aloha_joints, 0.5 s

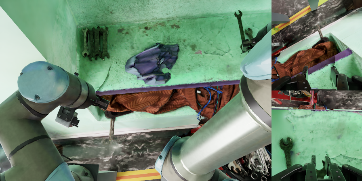R joints 52 -72 114 -141 -81 -45, 552 -436 76, 23 4 -97, -14 99 1, 21. L joints 40 -135 148 -117 -83 -26, 281 152 153, 24 -10 -97, 37 93 0, 50. Camera 73 1 759, 38 3 -93, 4 -100 -1
[0.699, -2.348, 2.576, -2.038, -1.456, -0.462, 0.57, 0.904, -1.262, 1.989, -2.469, -1.407, -0.779, 0.24]

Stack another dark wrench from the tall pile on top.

[0.699, -2.348, 2.576, -2.038, -1.456, -0.462, 0.57, 0.840, -1.202, 1.925, -2.458, -1.391, -0.842, 0.00]
